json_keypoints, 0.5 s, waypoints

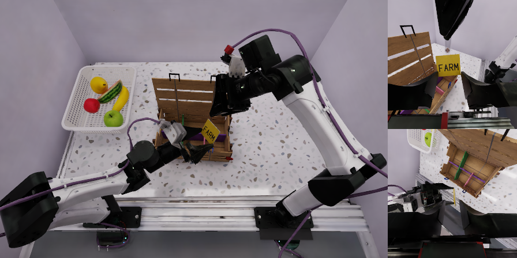R 250 -58 311, 28 58 -76, 37 -80 -48, 39. L 207 -16 228, 51 -85 12, -86 -50 11, 63. Camera -118 14 850, 50 0 -87, 0 -100 0
{"right": {"points": [217.1, -128.2, 403.0, 239.4, -34.5, 325.5, 261.4, -82.0, 297.2]}, "left": {"points": [145.3, 86.0, 213.8, 171.1, -37.0, 232.5, 242.7, 5.0, 223.6]}}

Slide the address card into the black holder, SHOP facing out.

{"right": {"points": [216.7, -129.5, 377.3, 237.0, -32.1, 303.8, 258.8, -78.6, 272.7]}, "left": {"points": [144.5, 85.9, 218.5, 175.0, -33.4, 241.1, 236.0, 2.0, 233.8]}}
